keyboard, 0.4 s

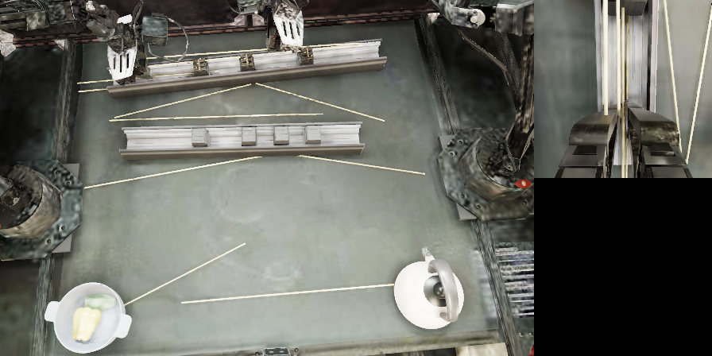R 5 751 598, -40 92 -5, 12 0 -99, 1. L -273 797 555, 28 96 3, 12 0 -99, 2. Camera 831, 0 93 36, 100 0 0

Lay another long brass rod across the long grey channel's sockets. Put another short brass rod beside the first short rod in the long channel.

R> x1 L> d1 r2 w1 x2
